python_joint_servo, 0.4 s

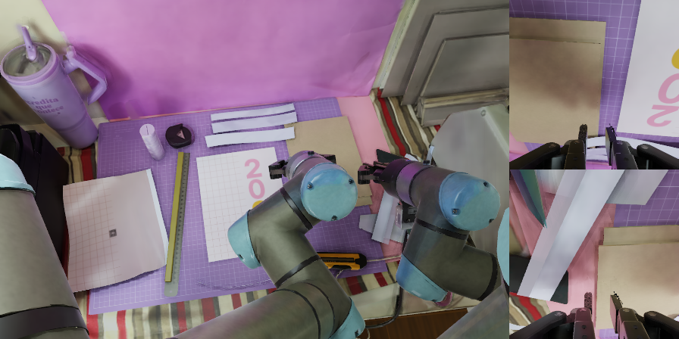R joints 65 -72 148 -199 -71 -20, 499 -294 48, 60 9 -79, -5 100 7, 22. L joints 27 -61 112 -162 -59 -61, 523 -130 64, 59 -3 -80, -6 100 -7, 22. Camera 149 2 779, 45 -5 -89, -10 -100 0
right.servo_j([1.131, -1.254, 2.578, -3.480, -1.233, -0.349])
right.gripper.move(0.022)
left.servo_j([0.465, -1.056, 1.957, -2.830, -1.025, -1.072])
left.gripper.move(0.022)

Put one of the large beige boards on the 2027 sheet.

left.servo_j([0.444, -1.022, 1.956, -2.855, -1.013, -1.095])
